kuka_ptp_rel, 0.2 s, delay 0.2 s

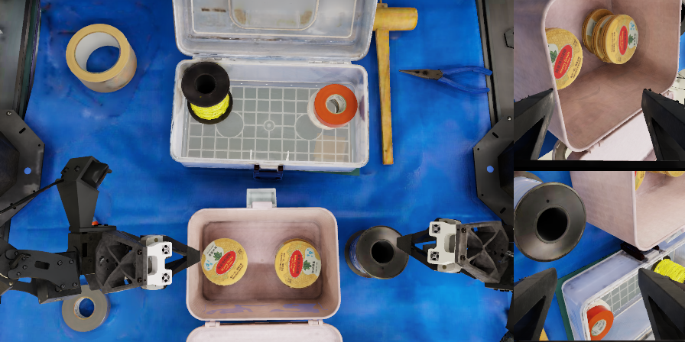R joints 49 -27 47 -40 53 -14, -133 -207 181, 8 63 -78, 10 77 63, 55. L joints -38 -11 37 52 42 -159, -144 106 183, 12 -71 -69, -9 -70 71, 55. Camera -164 5 794, 21 0 -98, 1 -100 0

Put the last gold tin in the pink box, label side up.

R: GRIP(55.3)
L: GRIP(54.6)
